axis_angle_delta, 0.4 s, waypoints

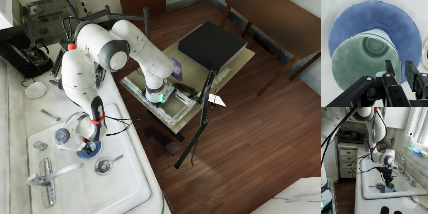R 558 -25 -43, -1 -17 -99, -6 98 -17, 22. Camera 408 464 904, -34 -34 -87, -71 71 0

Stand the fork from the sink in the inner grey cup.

position: -0.1 0.6 2.0; rotation: 0.71 -0.26 -0.65 0.6; gripper: 2.3
